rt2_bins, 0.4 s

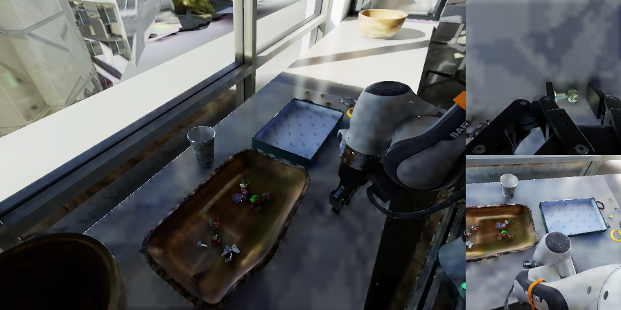R 300 73 11, 0 1 -100, 10 100 1, 40. Camera 203 568 574, 54 -53 -66, -72 -69 -4

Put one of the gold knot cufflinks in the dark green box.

0 128 128 128 128 128 128 139
